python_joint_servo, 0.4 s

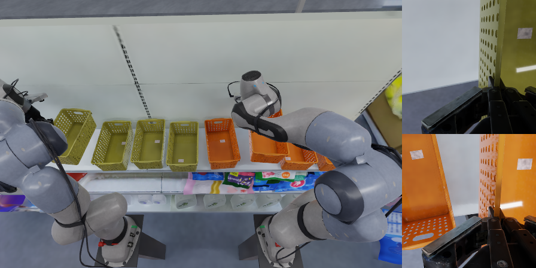R joints 36 -15 -16 -135 -14 114 -150, 419 -267 249, -4 -17 -98, -5 -98 17, 3. L joints 28 9 16 -108 -9 105 -128, 422 724 250, -6 -20 -98, -9 -97 21, 3. Camera -154 -42 1139, 53 2 -85, 0 -100 -2
right.servo_j([0.627, -0.266, -0.273, -2.365, -0.238, 1.988, -2.613])
right.gripper.move(0.003)
left.servo_j([0.482, 0.155, 0.273, -1.879, -0.150, 1.836, -2.230])
left.gripper.move(0.003)

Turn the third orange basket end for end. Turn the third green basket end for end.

right.servo_j([0.646, -0.103, -0.277, -2.405, -0.225, 2.169, -2.668])
right.gripper.move(0.000)
left.servo_j([0.498, 0.309, 0.284, -1.866, -0.194, 1.974, -2.273])
left.gripper.move(0.000)
